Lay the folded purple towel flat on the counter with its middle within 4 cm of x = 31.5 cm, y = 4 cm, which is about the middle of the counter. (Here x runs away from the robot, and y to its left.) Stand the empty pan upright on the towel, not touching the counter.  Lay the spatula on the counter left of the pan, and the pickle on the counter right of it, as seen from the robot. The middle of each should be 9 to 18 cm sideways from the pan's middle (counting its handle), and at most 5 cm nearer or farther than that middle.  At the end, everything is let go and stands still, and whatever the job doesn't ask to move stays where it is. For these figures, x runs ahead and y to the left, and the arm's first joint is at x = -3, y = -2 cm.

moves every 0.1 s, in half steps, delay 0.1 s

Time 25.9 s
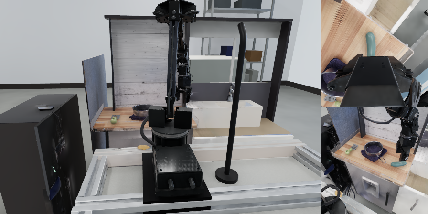C517 R522557453498600499434499575042

hold
hold
hold
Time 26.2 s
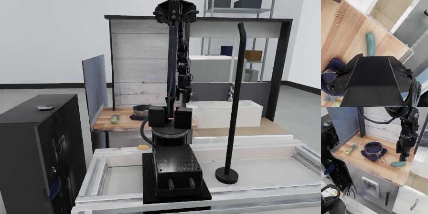C517 R522557453498600499434499575042

done
